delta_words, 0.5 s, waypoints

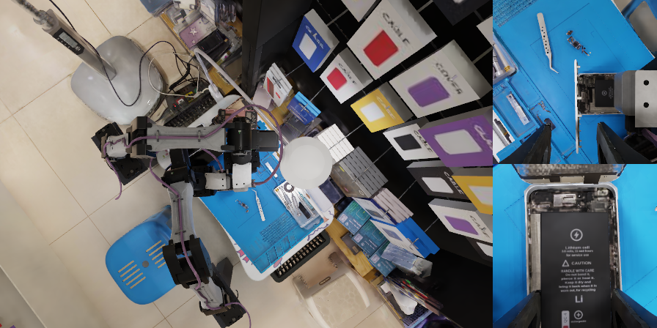R -109 1158 -1, 47 88 0, 5 -2 -100, 47. L -11 1013 27, 2 89 -46, -100 -1 -7, 31. Camera 1195, 0 100 5, 100 0 0

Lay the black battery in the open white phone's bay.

R away 1 tipaway 0 close 6 L left 1 down 29 near 2 ccw 1 tipleft 2 close 9
